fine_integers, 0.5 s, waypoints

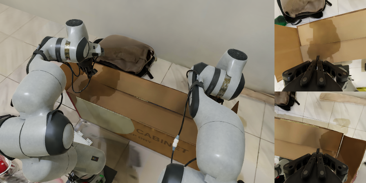R 486 -195 458, 1 4 -100, 23 -97 -4, 0. L 393 428 446, 1 3 -100, -15 -99 -3, 1. Camera -109 -115 1282, 52 25 -82, 44 -90 0
48555,-19458,45823,-30831,-3609,-258,0,39256,42814,44591,-31076,2293,-57,54

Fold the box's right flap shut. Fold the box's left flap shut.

44457,-27423,52142,-31466,-676,28,0,38973,49921,51722,-31312,-479,-115,9
